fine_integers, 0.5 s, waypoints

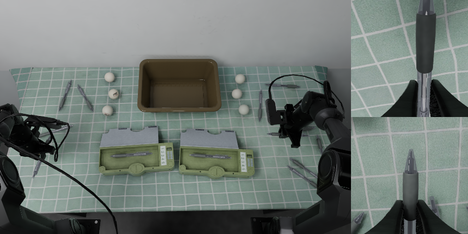R 308 -370 79, -2 0 -100, 100 -6 -2, 10. L 239 436 80, -15 3 -99, -18 -98 0, 10. Camera 4 12 871, 42 -2 -91, -2 -100 1
30844,-36977,7852,-22783,-21398,167,959,23917,43553,7981,-31062,2844,2370,971

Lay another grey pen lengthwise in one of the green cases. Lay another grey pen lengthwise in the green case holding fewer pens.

29903,-33461,7852,-22755,-21402,182,132,23866,40553,7981,-31340,-584,2427,240
